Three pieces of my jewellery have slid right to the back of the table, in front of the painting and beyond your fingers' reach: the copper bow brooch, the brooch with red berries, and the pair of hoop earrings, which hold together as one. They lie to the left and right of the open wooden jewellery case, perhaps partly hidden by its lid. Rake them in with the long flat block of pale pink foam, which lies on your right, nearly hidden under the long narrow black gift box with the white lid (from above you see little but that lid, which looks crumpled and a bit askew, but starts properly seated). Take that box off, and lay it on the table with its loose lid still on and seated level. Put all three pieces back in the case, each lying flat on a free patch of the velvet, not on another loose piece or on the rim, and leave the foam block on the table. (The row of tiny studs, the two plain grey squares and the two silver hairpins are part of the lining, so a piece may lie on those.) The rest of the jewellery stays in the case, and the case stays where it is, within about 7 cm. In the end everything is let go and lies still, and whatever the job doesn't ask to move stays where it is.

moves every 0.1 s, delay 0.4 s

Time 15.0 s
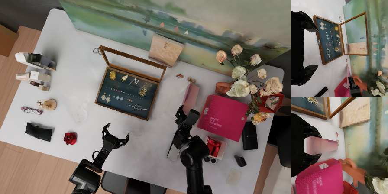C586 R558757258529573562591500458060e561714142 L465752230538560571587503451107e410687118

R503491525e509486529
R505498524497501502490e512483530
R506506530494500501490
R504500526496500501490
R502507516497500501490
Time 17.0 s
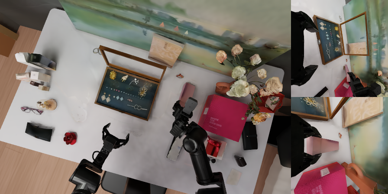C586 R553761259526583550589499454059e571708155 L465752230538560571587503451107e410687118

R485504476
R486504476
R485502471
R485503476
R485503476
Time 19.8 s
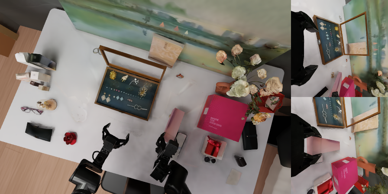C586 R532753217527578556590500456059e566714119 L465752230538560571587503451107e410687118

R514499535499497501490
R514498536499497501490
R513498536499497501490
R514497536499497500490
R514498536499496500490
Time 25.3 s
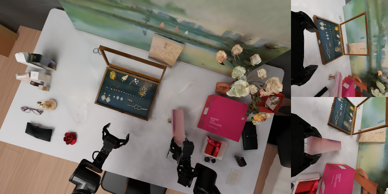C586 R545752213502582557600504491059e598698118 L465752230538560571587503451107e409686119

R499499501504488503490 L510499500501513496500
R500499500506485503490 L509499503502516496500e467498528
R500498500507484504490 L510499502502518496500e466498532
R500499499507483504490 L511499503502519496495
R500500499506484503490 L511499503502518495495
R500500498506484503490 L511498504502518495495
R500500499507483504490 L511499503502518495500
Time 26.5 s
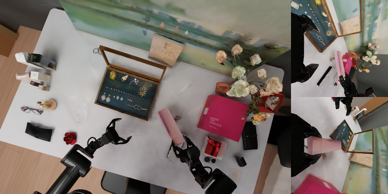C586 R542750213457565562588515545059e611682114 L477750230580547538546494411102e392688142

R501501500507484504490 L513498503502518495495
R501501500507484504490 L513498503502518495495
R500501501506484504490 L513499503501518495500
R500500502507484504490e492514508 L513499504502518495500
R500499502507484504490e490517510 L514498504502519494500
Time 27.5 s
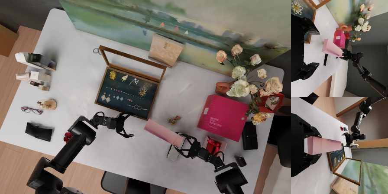C586 R540748212417542536544510589059e610685118 L489748230593529480480497402096e396700173

L515498496
L512499496
L512500495
L512499495
L509499496
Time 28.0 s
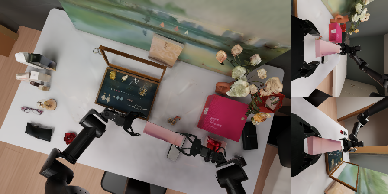C586 R540748213413539531536508593059e609688121 L500748228590525465464500407090e405705181

L508499497
L507499497
L507499498
L507500498
L507500498
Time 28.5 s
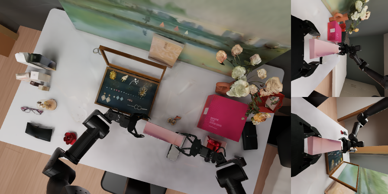C586 R540748213413540530536508593059e609688121 L505748226590525465464500407090e407706180

L504499498500500500460
L502499499500500500460
L501500500500500500460
L500500500500500500460
L500500500500500500460
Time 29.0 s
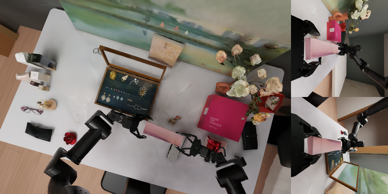C586 R540748213413540530536508593059e609688121 L507748225590525465464500407080e408707180

L501500500500500500460
hold
hold
hold
hold
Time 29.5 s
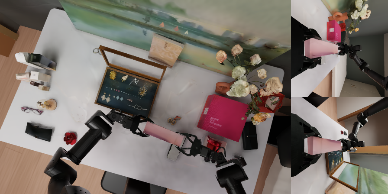C586 R540748213413540530536508593059e609688121 L507748225590525465464500407064e408707180

hold
R499500500501500501528
R499500500501500501528
R500501500500500500523
R503503500499501499507
R502502500
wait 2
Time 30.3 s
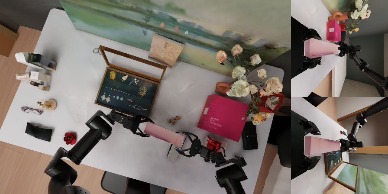C586 R539748213413538531536507593082e608688121 L508748225590525465464500407064e408707180

R504500499 L485500506
R507500498 L471500512500498501490
R507500498 L472502512
R506500498 L473502510499494502490
R506500498 L469501512499489503490
R507500498 L468501511498489504490
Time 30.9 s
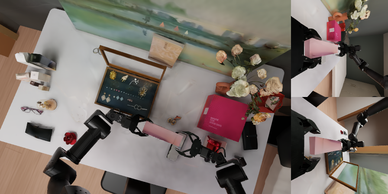C586 R540748213413539531536507593085e609688121 L504747227590525466464500407064e407706180

R507500498 L468501511498488504490
R507500498 L467501513498486505490
R506500498 L473501509498489504490
R507500498 L473501508498488504490
R507500498 L469501511498486505490
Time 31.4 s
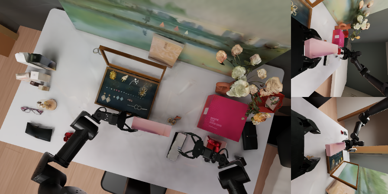C586 R544748211413539531536507593085e610686120 L488748234594530482482497402064e397700175

R506500499 L473501508498489504490
R506499498 L474500509498489504490
R508499498 L469501512498486505490
R507500498 L473501510499489504490
R506500498 L473501509498489504490
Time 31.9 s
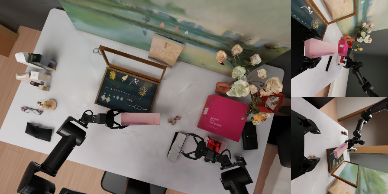C586 R547748210413539531536507593085e610685119 L473748240593537502505493400064e389693167

R507500498 L469500512498486504490
R506500499 L474500509499488503490
R506500499 L474500509498488504490
R507499498 L469500512498486505490
R507500498 L474499510499489504490
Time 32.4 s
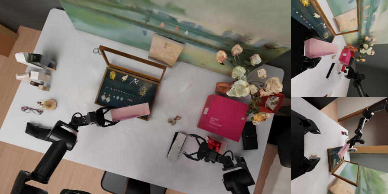C586 R549748209413539531536507593085e611684118 L460748246588543519526491404064e385688161

R507500498 L474500509498489503490
R507500498 L469500512498486504490
R506500498 L473500510499488504490
R506500498 L474500510499489504490
R507499498 L469500512498486504490
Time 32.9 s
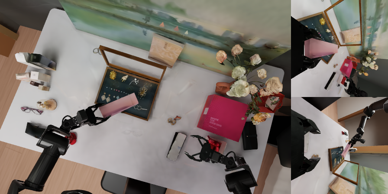C586 R552748208413539531536507593085e612683118 L446749251578550537547491412064e384684155

R507499499 L474499510498489503490
R507500498 L474499510499489504490
R507500498 L469500514499486505490
R506500498 L475500510498489503490
R506499499 L477499514498489504490
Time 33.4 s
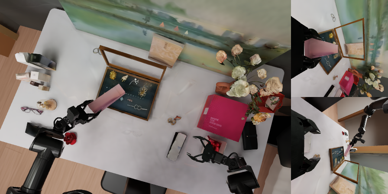C586 R556748207413539531536507593085e612682117 L430749258563557552568492427064e384683150

R507500498 L474499521497487505490
R506500498 L478497519498490504490
R506500498 L481498524497491504490
R506499498 L481501528495490504490
R507500499 L482498533496490505490
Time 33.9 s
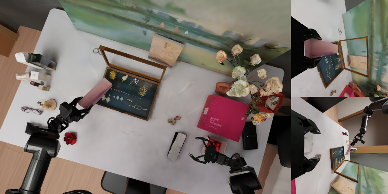C586 R558748206413539531536507593085e613681117 L417750263546564561582496443064e384683150

R507500499 L488500534494492505490
R506500499 L495502535494495503490
R505499499 L497500533495496503490
R504499499 L497502526495496502490
R503500499 L500500515498498501490
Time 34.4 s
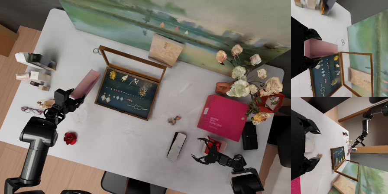C586 R562748204413539531536508593085e613681116 L406751278528574561592499460064e384686163

L501501511498499501490
L500503511497499501490
L500500514497499501490
L501501511
L501501509498499501490
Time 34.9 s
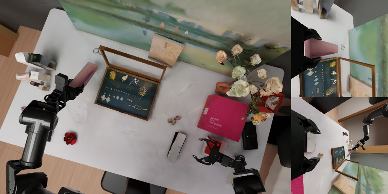C586 R563748204413539531536507593085e613680116 L404751288522579558594500465063e384686178

L500502506
L501501507
L500502506498499500490
L501501506
L501500506
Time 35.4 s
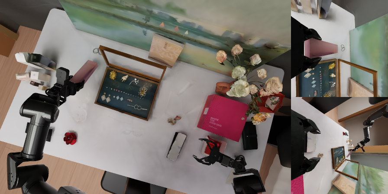C586 R563748204413539531537507593085e613680116 L404751294519582554594500466063e385686186

L500501502
hold
hold
hold
L505501513
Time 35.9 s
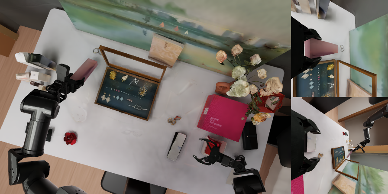C586 R563748204413539531537507593085e613680116 L404752296519583553595499467063e387685190

L509501527501500500490
L513499535503500500490
L514499536
L514500530502500499490
L513499532
L514501533502500499490
L513499530
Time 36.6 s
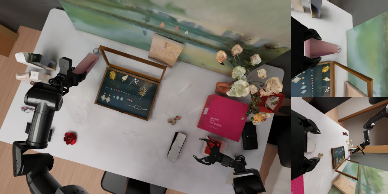C586 R563748204413539531537507593085e613680116 L406752307518582554595501468063e391686198

L511506525
L510512523
L509518517497500500490
L506520512496500501490
L499513493
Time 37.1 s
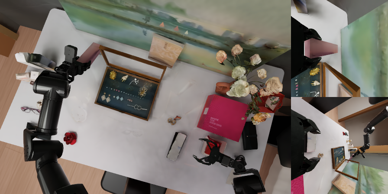C586 R563748204413539531537507593085e613680116 L412753322519580557595501468063e400686211

L494507475
L486505465
L487505463
L491504476
L491504476
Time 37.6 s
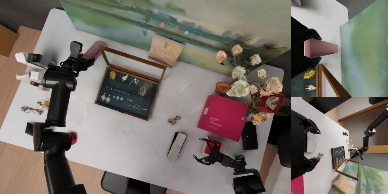C586 R563748204413539531537507593085e613680116 L413760324518582555595501468063e406686216

L489504469
L491504476
L491504476
L489503469
L490503477
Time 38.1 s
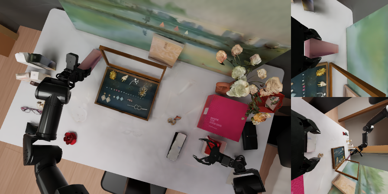C586 R563748204413539531537507593085e613680116 L409761311518582555595501467063e397688204

L491503477
L490502470
L492503477
L491503476
L489503469
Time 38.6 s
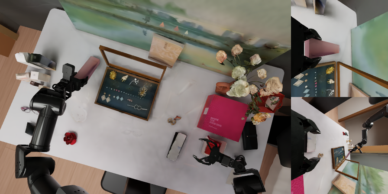C586 R563748204413539531537507593085e613680116 L405762299518582554595501467063e390688192

L492503477
L492503476
L490502470
L491503476
L491502478
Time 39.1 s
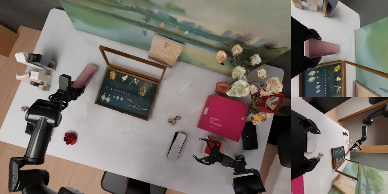C586 R563748204413539531537507593085e613680116 L401763286518582554595501467063e385687179

L491501476
L493502479
L497491491502500499490
L500480499506500498490
L501474502507500497490
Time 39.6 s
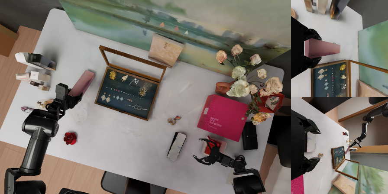C586 R563748204413539531537507593085e613680116 L397764275518582554595501467063e383686169

L500476500506500498490
L499486501504499499490
L500496500
hold
hold
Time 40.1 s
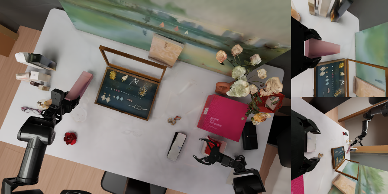C586 R563748204413539531537507593085e613680116 L396755272520577561595501467063e383684160

hold
L496504499503495500490
L492509499506489499490
L492514497507486499490
L491515497507485499490
L491516497507484498490
L490516498508484498490
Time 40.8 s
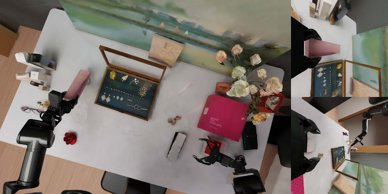C586 R563748204413539531537507593085e613680116 L394756272515573567597502476063e386687156

L491516498508484499490
L491517497507484499490
L492516498507484498490
L491516498507484498490
L491519498508484499490
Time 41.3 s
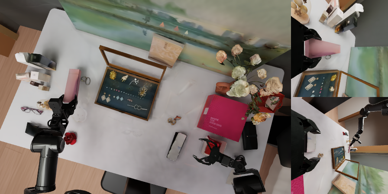C586 R563748204413539531537507593085e613680116 L388762271496563577600503502063e397697149

L491522498508484499490
L496529498505489498490e510508511
L498532500503494499490e501505516
L500533499
L503532499
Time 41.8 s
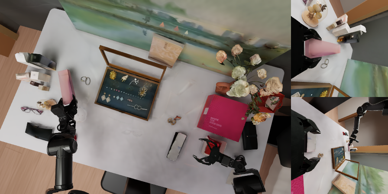C586 R563748204413539531537507593085e613680116 L382770269473552581595500532063e411706147

L502523500
L503520499e496500512
L502512499499500499526e493498507
L502507499498501500526
L502503499499500500522
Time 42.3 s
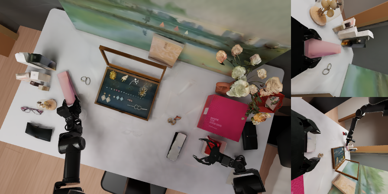C586 R563748204413539531537507593085e613680116 L381785269466548581592497540063e415710154

L501501500500500500507
hold
hold
hold
hold
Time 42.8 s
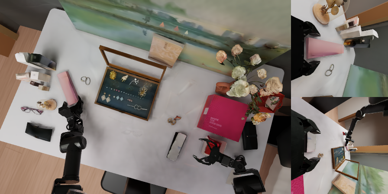C586 R563748204413539531537507593085e613680116 L381788269466549580592497540087e414709156

L501486498
L502473496
L500467494
L499468494e479484481
L498480497e484488490
L500494498
L501502497
L500501499
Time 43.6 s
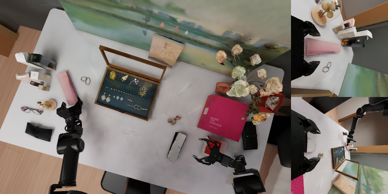C586 R563748204413539531537507593085e613680116 L382778268467549580591496540088e411707150

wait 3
L503501505495505501500
L507502510491510501500
L509498516489512501500
L510500517488513501500
L511499519488515502500
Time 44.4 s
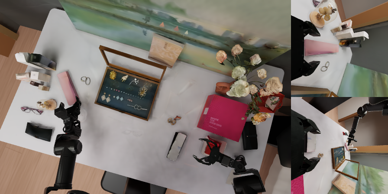C586 R563748204413539531537507593085e613680116 L383776267469552580593498538088e405703150

L512500519488514502500
L511500519488514501500
L511500519488514501500
L509500520488514502500
L511500520487514501500
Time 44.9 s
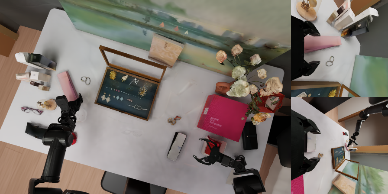C586 R563748204413539531537507593085e613680116 L387777275486569571599506514088e394697161

L510500519487513501500
L510499520488513501500
L510500520488514502500
L509500520489513502500
L506498514494507501500
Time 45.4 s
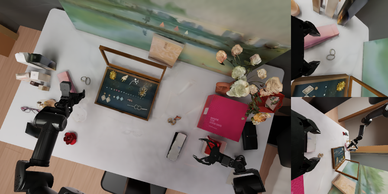C586 R563748204413539531537507593085e613680116 L392778283500583556599507488088e388691179

L506498512494506501500
L506501510492508501500
L506498513494507500500
L504498510496505500500
L503499508496504501500
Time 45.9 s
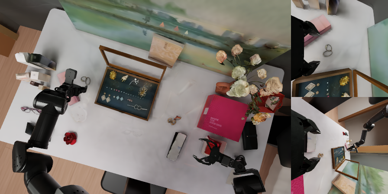C586 R563748204413539531537507593085e613680116 L396779290508592538594505467088e390685198

L504500507496504501500
L505499507496504500500
L504499507496504500500
L504499507497504500500
L503499505
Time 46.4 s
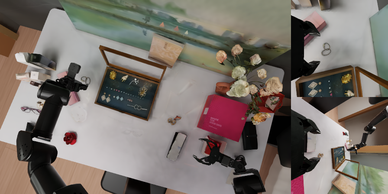C586 R563748204413539531537507593085e613680116 L398779294511596527590502457088e396683208

L501499503
hold
L501499502
L501499502
L501499501
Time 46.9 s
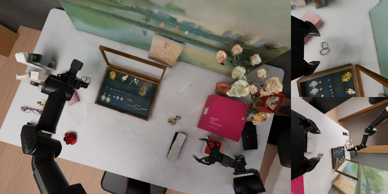C586 R563748204413539531537507593085e613680116 L400779296512597521587500451088e400683214

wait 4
L502511503
L503523506
L505526505
L503523506
L501517504500499500496
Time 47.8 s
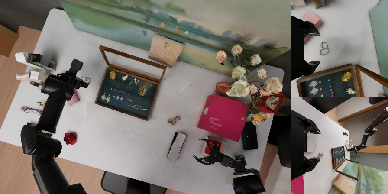C586 R563748204413539531537507593085e613680116 L400780296512597522587500451088e401683215

L501513501
L499506501500500500460
L500502500500500500460
L499499501500500501460
L501501499499500500460
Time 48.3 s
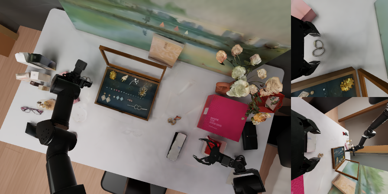C586 R563748204413539531537507593085e613680116 L401791299513597522587500451086e414686221

L500500500500500500460
L500500500500500500460
L501487499
L503472499
L507466499
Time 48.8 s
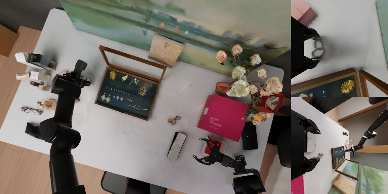C586 R563748204413539531537507593085e613680116 L401792299513597522587499451064e417686223

L513469497
L509482498
L503494500
hold
hold
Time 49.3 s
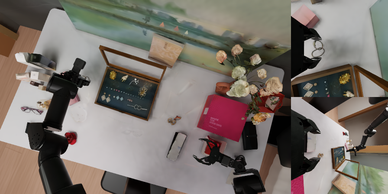C586 R563748204413539531537507593085e613680116 L403781298512597521588499452064e405684217

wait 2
L514500496
L528500491
L528500492
L527500492
L531500491
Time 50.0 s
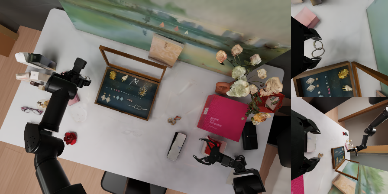C586 R563748204413539531537507593085e613680116 L405778297512597522587500452064e402684215

L538501490
L524500494
L524500494
L529500491
L539500489
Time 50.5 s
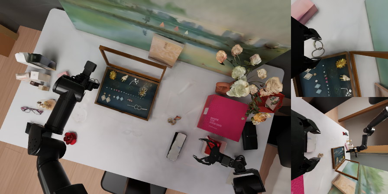C586 R563748204413539531537507593085e613680116 L420778293512597522588500452064e403687212

L523500494
L523500494
L528501491
L537501490
L523512494
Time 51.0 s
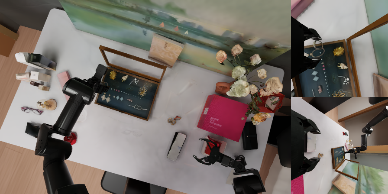C586 R563748204413539531537507593085e613680116 L434778289512597521587500451064e407692210

L513523497
L504522497
L503515498
L501506502500500500516
L502502501500500500516
